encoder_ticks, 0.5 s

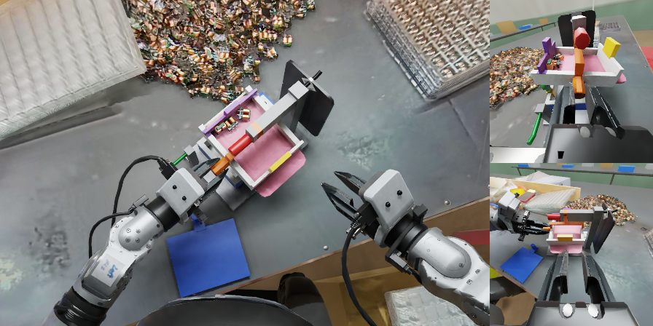R joints 10 -103 22 -41 71 -19 -1, 240 -120 179, 66 63 -40, 69 -72 0, 19. L joints -3 40 -18 -28 -18 18 -14, 280 47 104, 69 -68 -25, -72 -68 -16, 16. Camera 107 3 718, 28 0 -96, 2 -100 0
2165,873,2301,1577,2861,1826,2035,19,2010,2505,1840,1729,1840,2252,1889,16

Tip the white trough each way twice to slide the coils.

2165,873,2301,1577,2861,1826,2035,19,2004,2524,1818,1737,1944,2208,1915,0
